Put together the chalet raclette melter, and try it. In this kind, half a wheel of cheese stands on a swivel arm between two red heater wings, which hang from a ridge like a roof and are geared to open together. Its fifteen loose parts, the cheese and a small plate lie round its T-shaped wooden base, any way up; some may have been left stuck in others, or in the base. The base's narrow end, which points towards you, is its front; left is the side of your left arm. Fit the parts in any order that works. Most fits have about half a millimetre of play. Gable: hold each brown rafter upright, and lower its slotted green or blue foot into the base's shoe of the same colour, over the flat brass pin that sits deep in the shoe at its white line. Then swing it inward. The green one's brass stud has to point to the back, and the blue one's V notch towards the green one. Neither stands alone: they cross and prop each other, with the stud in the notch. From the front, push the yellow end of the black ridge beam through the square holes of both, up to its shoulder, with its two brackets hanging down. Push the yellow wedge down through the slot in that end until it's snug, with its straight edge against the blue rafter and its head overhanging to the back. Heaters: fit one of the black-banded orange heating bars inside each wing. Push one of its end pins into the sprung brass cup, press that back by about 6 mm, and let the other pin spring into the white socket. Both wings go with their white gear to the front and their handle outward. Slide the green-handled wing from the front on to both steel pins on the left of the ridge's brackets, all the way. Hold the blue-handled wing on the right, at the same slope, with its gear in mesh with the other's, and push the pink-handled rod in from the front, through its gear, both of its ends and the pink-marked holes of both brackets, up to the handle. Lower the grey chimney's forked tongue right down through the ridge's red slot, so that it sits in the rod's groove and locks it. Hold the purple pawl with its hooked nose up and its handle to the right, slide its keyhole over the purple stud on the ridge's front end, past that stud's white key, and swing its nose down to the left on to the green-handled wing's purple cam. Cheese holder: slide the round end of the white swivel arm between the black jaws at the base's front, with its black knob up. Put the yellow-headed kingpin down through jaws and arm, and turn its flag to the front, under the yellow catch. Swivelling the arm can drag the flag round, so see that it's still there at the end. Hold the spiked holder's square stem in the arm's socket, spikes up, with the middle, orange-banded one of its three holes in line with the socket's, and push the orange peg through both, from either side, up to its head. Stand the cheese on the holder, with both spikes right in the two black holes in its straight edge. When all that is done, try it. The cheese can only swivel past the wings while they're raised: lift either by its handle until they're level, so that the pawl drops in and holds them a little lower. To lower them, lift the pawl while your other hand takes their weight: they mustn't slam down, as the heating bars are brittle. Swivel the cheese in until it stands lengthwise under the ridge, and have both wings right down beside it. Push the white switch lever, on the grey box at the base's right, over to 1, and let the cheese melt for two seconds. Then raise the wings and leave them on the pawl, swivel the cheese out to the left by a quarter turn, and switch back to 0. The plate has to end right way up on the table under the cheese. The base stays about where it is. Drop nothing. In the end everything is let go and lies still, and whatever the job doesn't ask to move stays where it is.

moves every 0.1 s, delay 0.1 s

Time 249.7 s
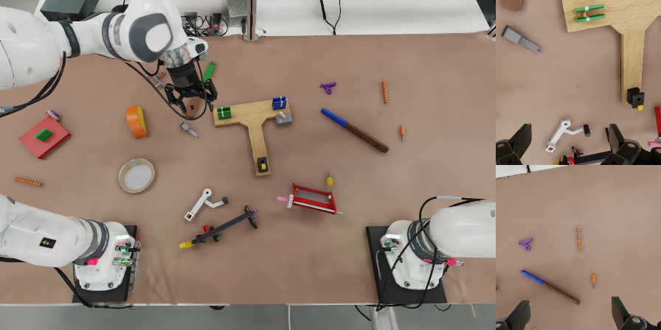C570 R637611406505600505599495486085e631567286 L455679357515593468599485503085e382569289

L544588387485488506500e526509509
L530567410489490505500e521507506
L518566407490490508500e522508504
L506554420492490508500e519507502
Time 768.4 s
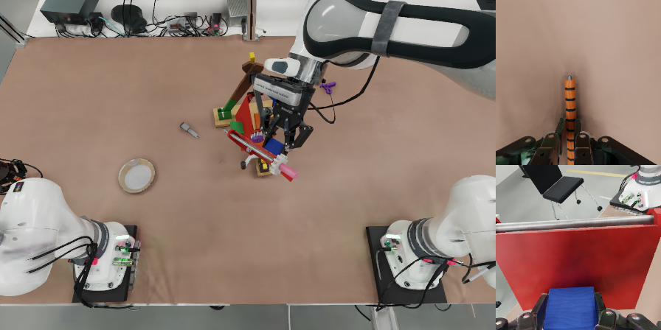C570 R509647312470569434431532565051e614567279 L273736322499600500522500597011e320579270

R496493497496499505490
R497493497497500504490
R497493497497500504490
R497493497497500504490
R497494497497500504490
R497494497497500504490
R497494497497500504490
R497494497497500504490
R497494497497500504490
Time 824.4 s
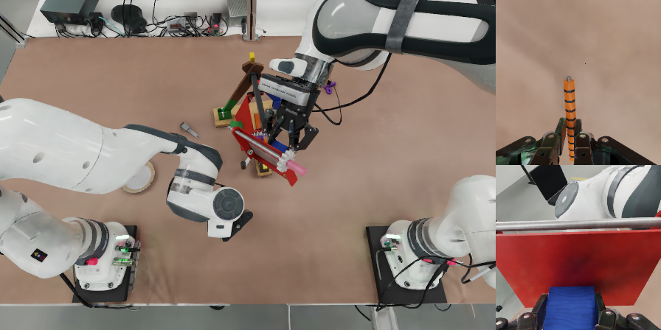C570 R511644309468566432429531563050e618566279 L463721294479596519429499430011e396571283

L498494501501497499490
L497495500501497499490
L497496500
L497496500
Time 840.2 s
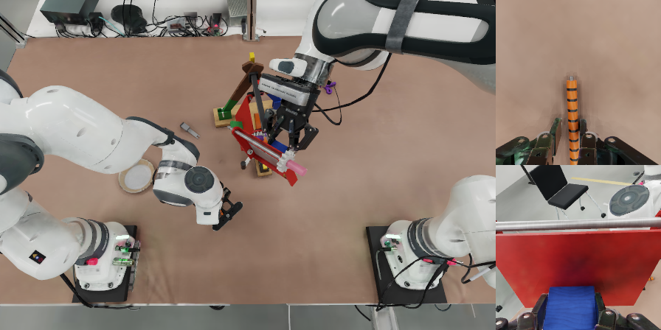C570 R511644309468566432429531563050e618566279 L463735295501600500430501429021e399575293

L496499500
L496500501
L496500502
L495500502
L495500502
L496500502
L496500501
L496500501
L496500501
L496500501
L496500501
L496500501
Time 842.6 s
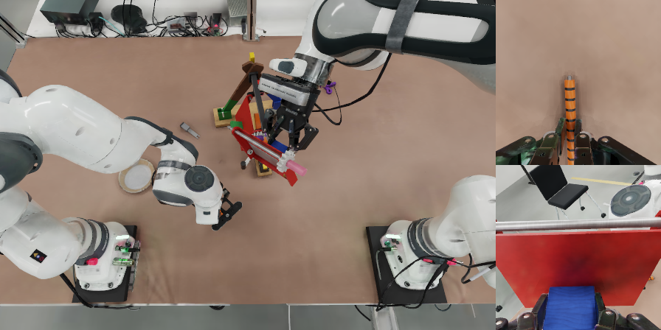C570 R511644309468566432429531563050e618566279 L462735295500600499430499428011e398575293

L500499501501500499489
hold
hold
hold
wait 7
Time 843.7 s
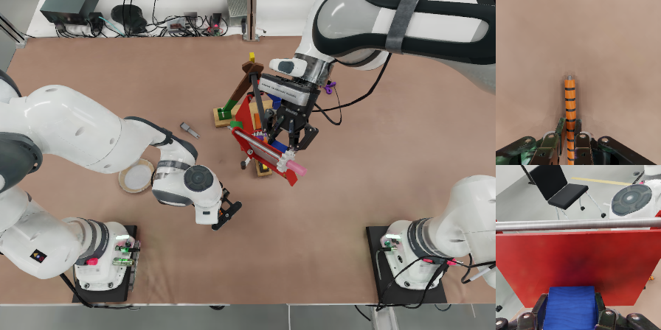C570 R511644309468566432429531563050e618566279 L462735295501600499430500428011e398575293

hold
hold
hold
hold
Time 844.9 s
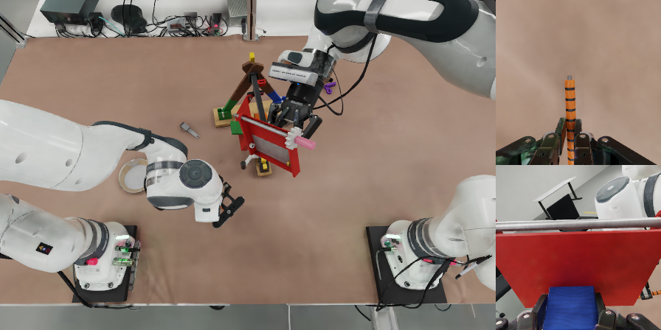C570 R512643314460543419427539557050e606570282 L466720297503600505432505427011e389568279

R494496512490499508490 L511472517509496501490
R495496514490500508490 L516469516509496500490
R495494513489500509490 L520465516509496499490
R496492514487500510490 L524460517511496498490
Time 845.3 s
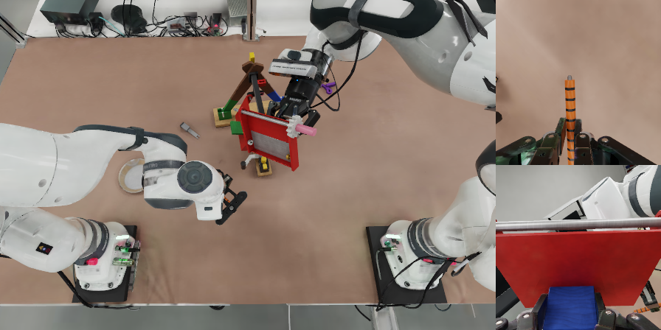C570 R512642317458531415425541552050e598574286 L468711303504599516435514425011e386566269

R497494512490500508490 L519466513509497499490
R497496514489500508490 L519464510509497498490
R496495514488500509490 L519461509508496497490
R496494515486500510490 L521456510509495496490
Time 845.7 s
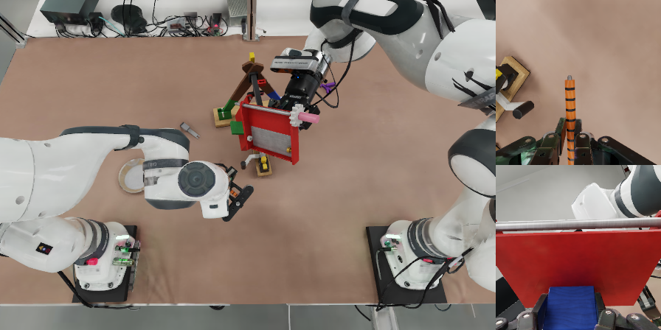C570 R512641320456519412423543548050e593578290 L474702308507597525439524425011e383565263

R497496513490500509490 L516464507507496498490
R498497515489501509490 L516462505506496497490
R498495515488501509490 L516460504506495496490
R498493516486501510490 L519456504506494494490
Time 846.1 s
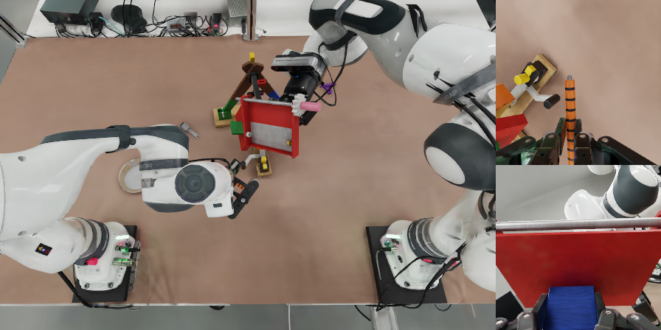C570 R511641323455505411421543543050e589583296 L479691311512593534443534425011e380565255

R499493519484501511490 L519451503505494493490
R499494521483501512490 L518449502505494493490
R499496519485501510490 L513456501503494494490
R499497514490500507490 L512456501502494494490
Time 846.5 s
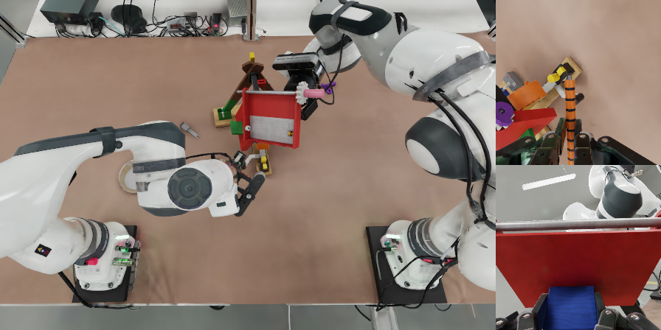C570 R511639327454487412417542537050e586588301 L485678313518589542450545426011e376565248

R498497509495500505490 L511456501502493493490
R498494506498500503490 L509465500500494495490
R498492504499500503490 L509463499500494494490
R499492504499500503490 L509460499499494493490
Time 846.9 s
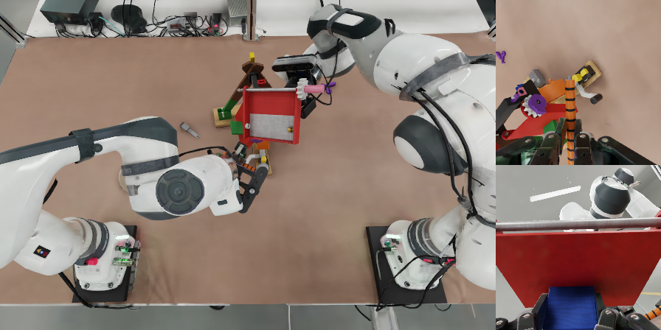C570 R511640329455481413416542535050e585592305 L488666315523585547458552426011e372567242

R499493504498501503490 L508466498499495494490
R499494504498501502490 L507463499499494493490
R499494504498501502490 L507461499498493492490
R499494504498501502490 L505468498497494494490
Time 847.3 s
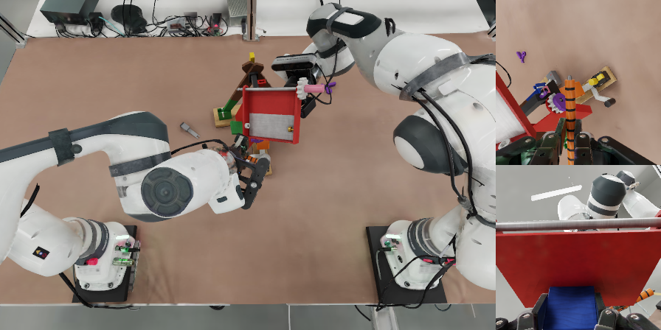C570 R511640329455481413416541535050e585592305 L491655316529581551466558426011e369568237

R499494504498501502490 L505464500497494493490
R499494504498501502490 L505462500497494492490
R500496504 L505468500496494493490
R500498503 L504466501495493492490
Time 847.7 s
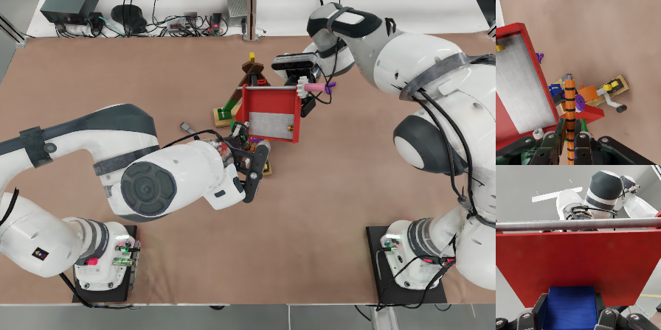C570 R511639329455480413416541535050e585592305 L492643318534578553476562425011e365569234

R500500503 L504466502494493491490
R500500502 L503468502494493492490
L506474506494494492490
L508481508493494493490
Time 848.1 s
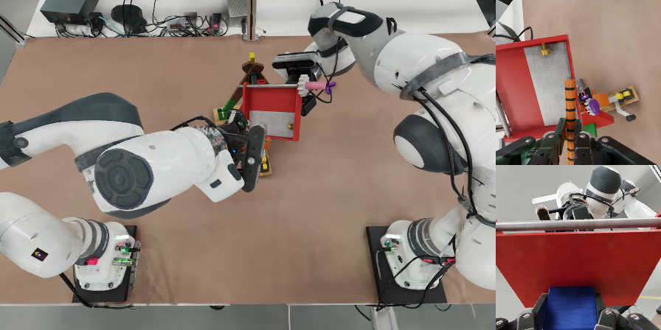C570 R511638330454480413415540535050e585592305 L493632320539574555488563423011e363570232

L510487508493495494490
L510494507494496496490
L511501506495498498490
L512507507495499499490
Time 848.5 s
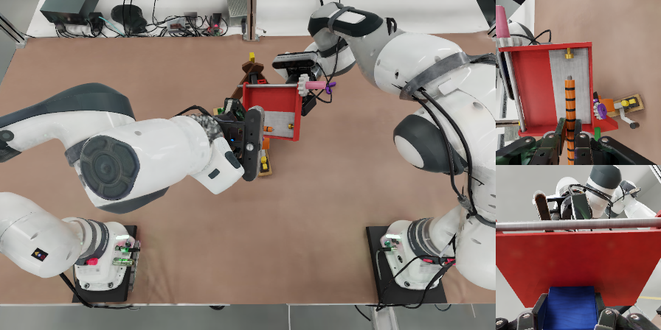C570 R511638330454479413415541535050e585592305 L493627322541573555496562422011e362570232

L514510508495500500490
L516512509495500500490
L518514509495501500490
L519516508495501500490
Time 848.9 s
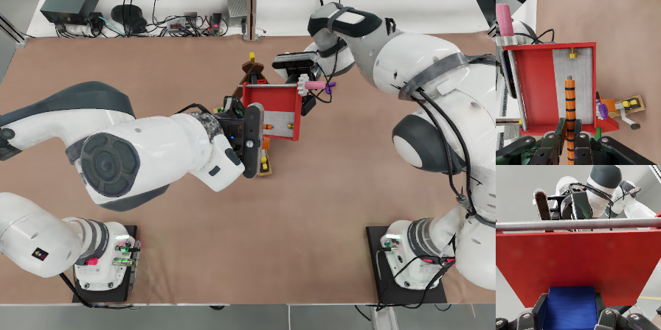C570 R511638330455479413415541535050e584593306 L494627323541572556498562421011e363570232

L519515508496501500490
L517513506496501501490
L515511505496501501490
L514508505496501501490
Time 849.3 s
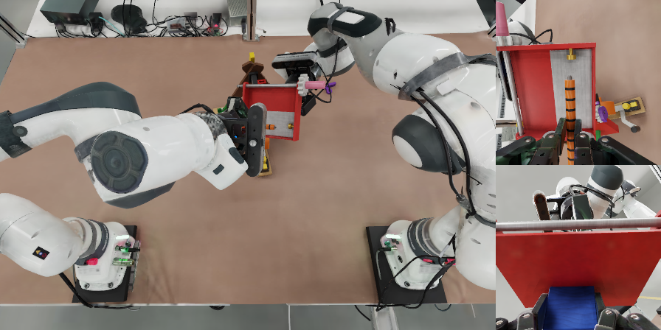C570 R511638330455479413415541535050e584593306 L495629324541573555498561421011e365569233

L514507505496501501490
L514507505496501501490
L514507505496501501490
L514507505496501501490
L514507505496501501490
L513507504496501501490
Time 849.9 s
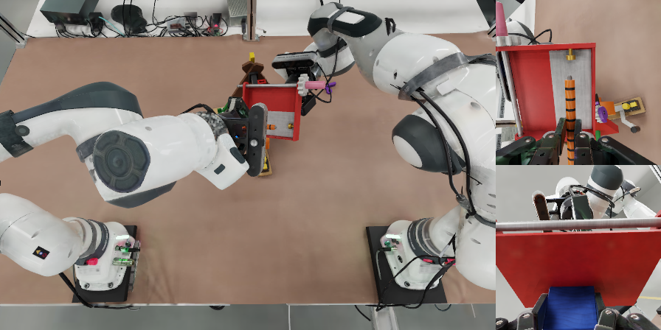C570 R511638330455479413415541535050e584593306 L496629324541573555498561421011e366569234

L510507503497501501490
L506505501
L502503499
L499500498
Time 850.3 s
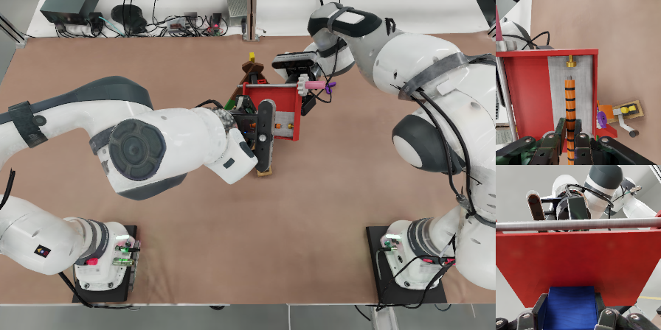C570 R511638330455479413415541535050e584593306 L499631325541575553497559419011e369568237

L497499498
L496499498
L496500498
L496500498
L496500498
L496500498
L496500498
L496500498
L496500498
L496500498
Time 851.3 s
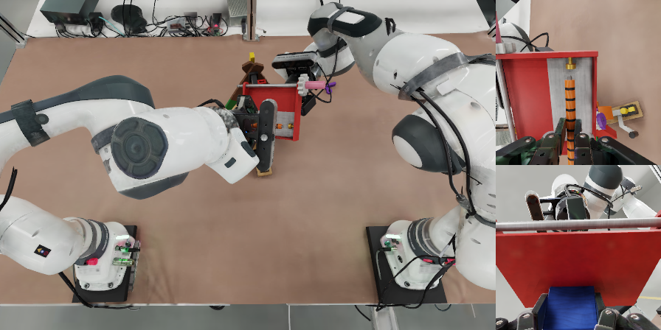C570 R511638330455479413415541535050e584593306 L499631325541575552497558419011e369568238

L496499499
L495499499
L495499499
L495499499
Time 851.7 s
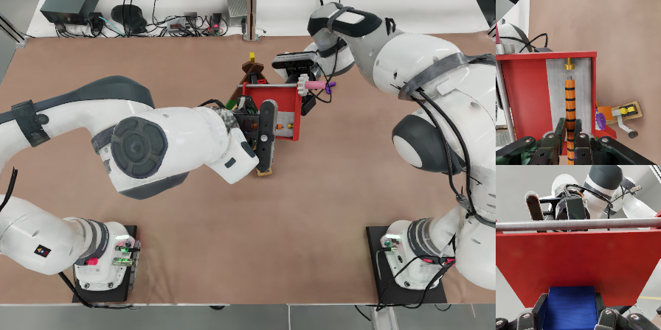C570 R511638330455479413415541535050e584593306 L500631325541575552496558419011e369568238

L499503502
L502505504
L504507505500499500490
L504507505
L507507506
L509508506
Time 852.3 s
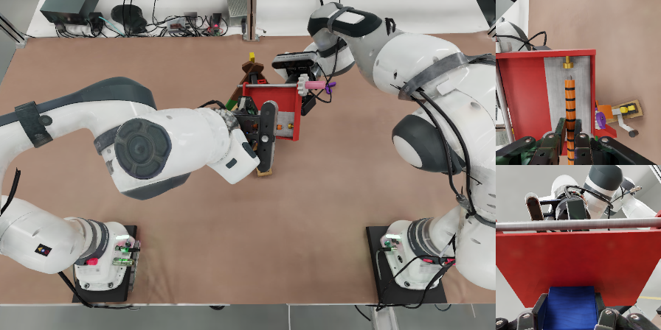C570 R511638330455479413415541535050e584593306 L499632326540575552496559419011e370568237

L511508507
L513509507498500499490
L514508508
L513506507
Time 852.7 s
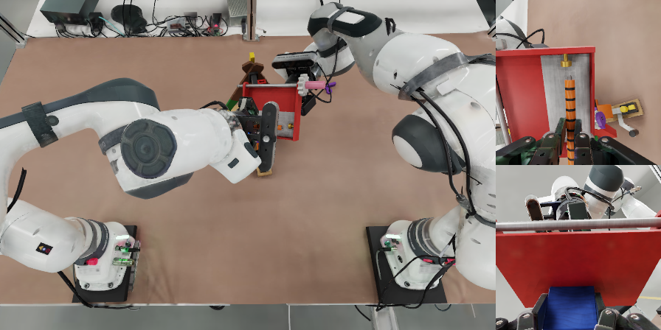C570 R511638330455479413415541535050e584593306 L500634326539576552496558419011e371568238

L513503506
L511501505
L511500504
L510499504
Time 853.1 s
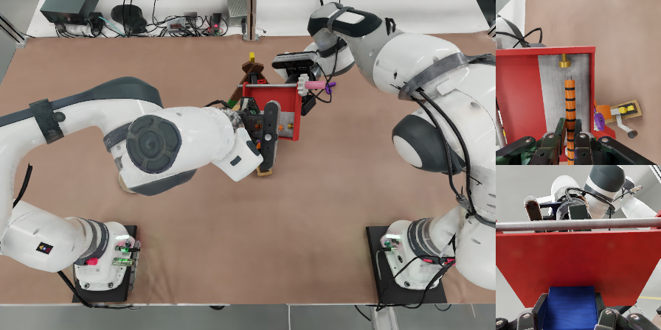C570 R511638330455479413415541535050e584593306 L501636327539576551496557418011e372567239

L510499504
L509500504
L509500504
L509500504
L509500504
L509500504
L509500504
L508500504
L507501503
L504501502
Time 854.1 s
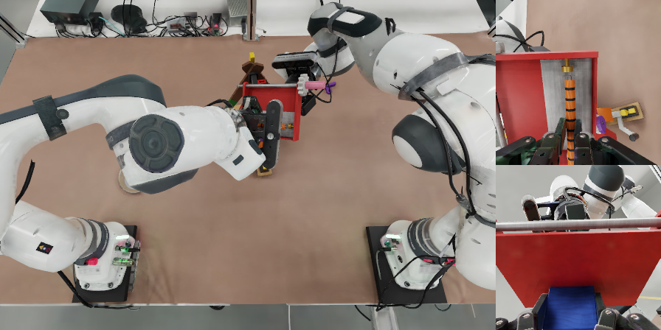C570 R511638330455479413415541535050e584593306 L502635328540576551496557418011e373567241

L502500501
hold
hold
hold
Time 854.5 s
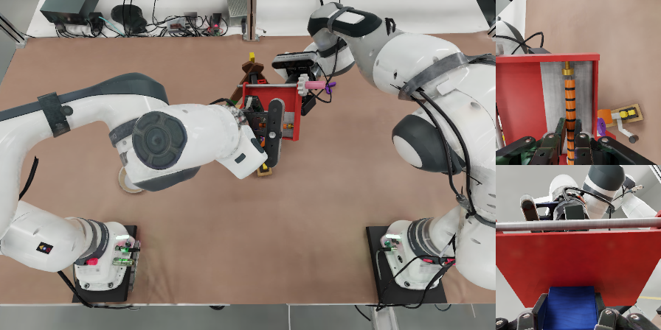C570 R511638330455479413415541535050e584593306 L503636328541576551496557418011e374567242

hold
hold
hold
L500500501
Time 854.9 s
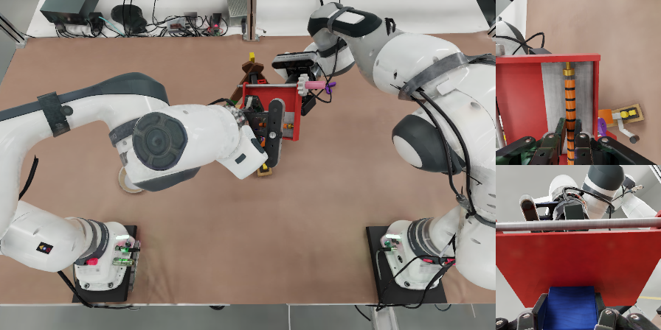C570 R511638330455479413415541535050e584593306 L503635328541576551496557418011e374567242

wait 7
L501499500
L502499499
L503498499
L504498498
L504498498
L504499498
L503499499
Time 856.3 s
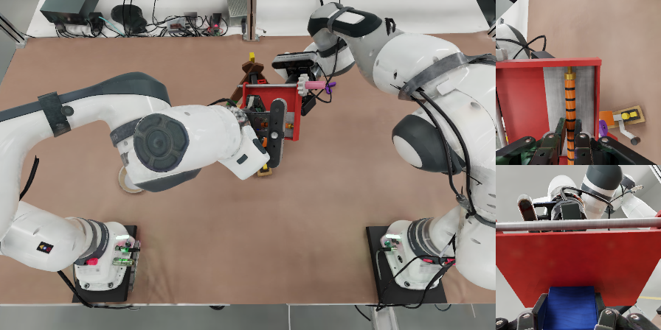C570 R511638330455479413415541535050e584593306 L504635328541575552497558418011e374567242

L504499499
L503499498
L503499498
L502500499
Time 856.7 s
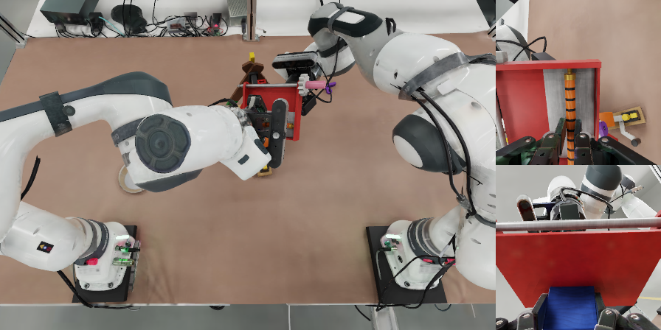C570 R511638330455479413415541535050e585593306 L505634328541575552497558419011e374567242

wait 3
L502499499
L503499498
L503499498
L504498498
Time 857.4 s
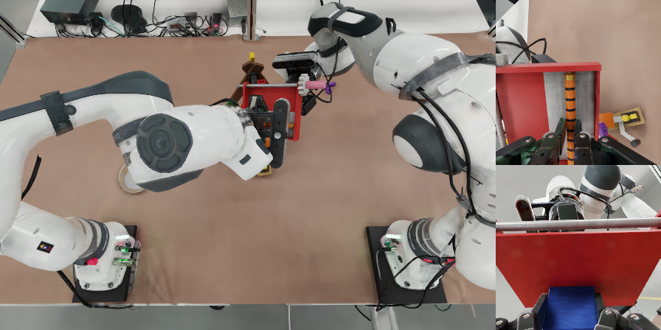C570 R511638330455479413415541535050e585593305 L506634327541575552497558418011e375567242

L504498498
L504498498
L504498498
L505498498
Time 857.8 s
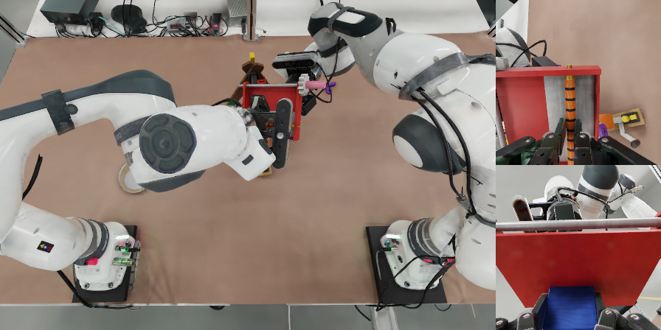C570 R511638330455479413415541535050e585593306 L506633327541575552497558418011e375567243

L505498498
L505498497
L504498497
R499501499 L504498497
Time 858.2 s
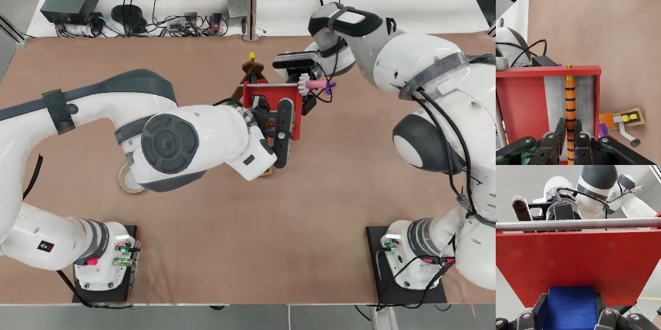C570 R511638330455479413415541535050e585593306 L506633327540576552497558418011e375567243

R499501499 L504498497
R499501499 L504498497
R499501499 L504498497
R499501499 L504498497
R498501499 L504499498
R498502499 L504499498
R498502499 L504499498
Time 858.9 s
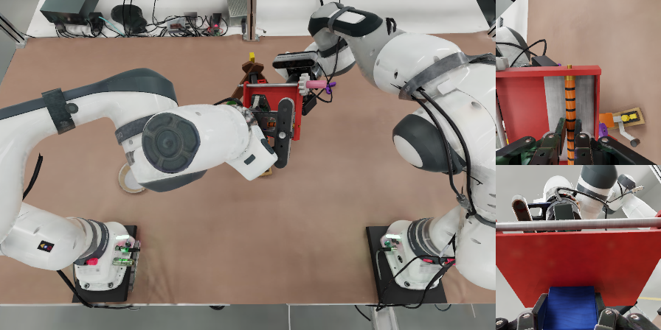C570 R511638330455479413415540534050e585593306 L507633327540576552497558418011e375566243

R498502499 L504500499500502497490
R498502499 L504501500499503495490
R498502499 L505503501499505492490
R498502499 L505504502499507490490
R497502499 L505505501499508489490
R496503498 L504505500498508490490
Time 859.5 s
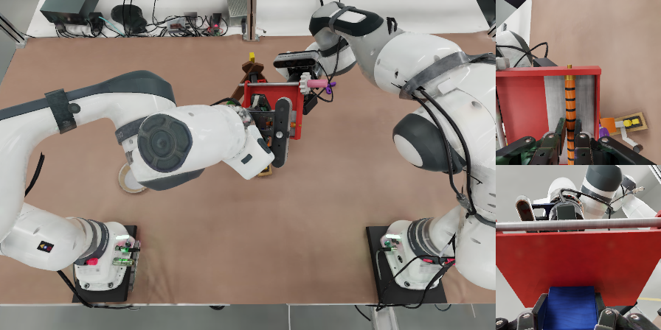C570 R512638331455478414415540534050e585593306 L507634328545573551497558419011e375566244

R496502497 L503504499498507492490
R495502497 L502503497498505495490
R495502497 L501502497498504496490
R495502497 L501501496498503497490
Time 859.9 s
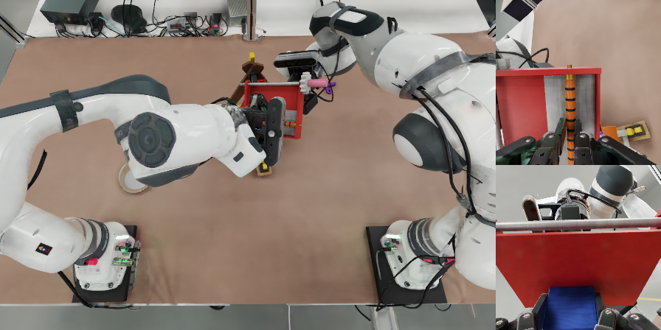C570 R512638331454478414415540535050e585593306 L508634329551571549497558419011e374566245

R495502497 L501501496498503497490
R495502497 L500501496498503497490
R496502497 L500501496498503497490
R495502497 L500501496499503497490
R495502497 L500501496499503497490
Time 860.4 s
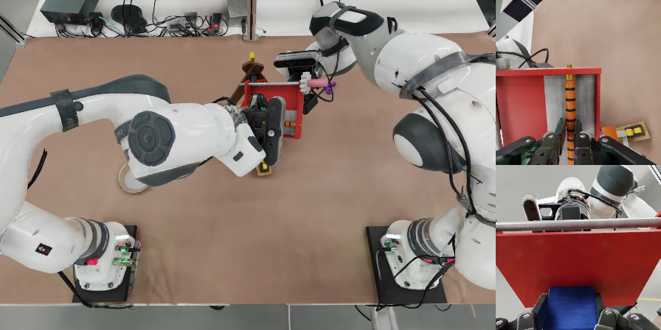C570 R512638331454478414415540535050e585593306 L508634329551571549497558419011e374566246

R495503497 L500501496499502497490
R495502497 L500501496499502498490
R496502497 L500501496499502498490
R496502497 L501501497499503497490
R496502497 L501501497499504496490
R496502497 L501501497499504496490
